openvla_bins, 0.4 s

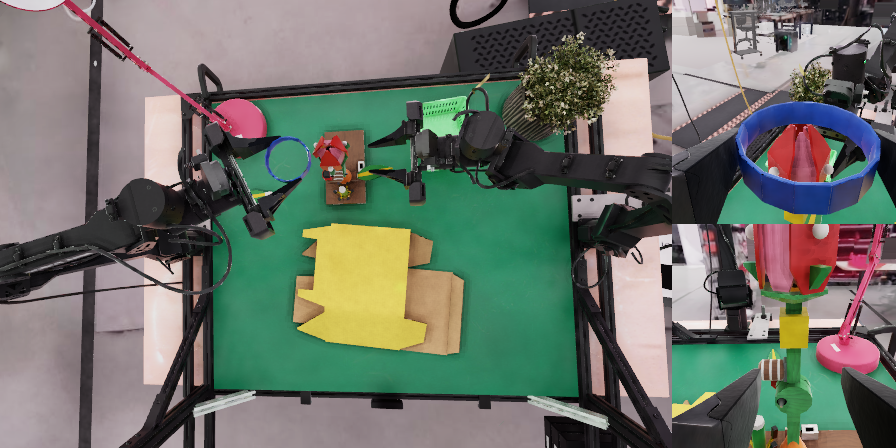R 72 -121 653, -97 3 25, -2 -100 6, 43. L -77 -93 532, 90 -44 5, 45 89 -9, 67. Camera 854, -12 -4 -99

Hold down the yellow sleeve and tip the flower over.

128 128 128 128 128 128 141 168 109 128 126 130 130 87
